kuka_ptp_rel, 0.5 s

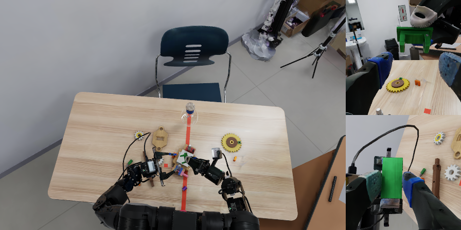R joints -10 22 -11 116 77 1 -44, 264 3 262, 52 82 -23, 31 -43 -85, 21. L joints -13 -38 46 68 -1 -32 -70, 253 48 239, 28 -91 32, -93 -34 -17, 50. Camera -28 50 1249, 44 3 -90, 9 -100 1

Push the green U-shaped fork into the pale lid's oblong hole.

R: GRIP(0.0)
L: PTP_REL {A1 -2.19, A2 0.61, A3 2.98, A4 1.18, A5 -2.84, A6 1.55, A7 3.20}
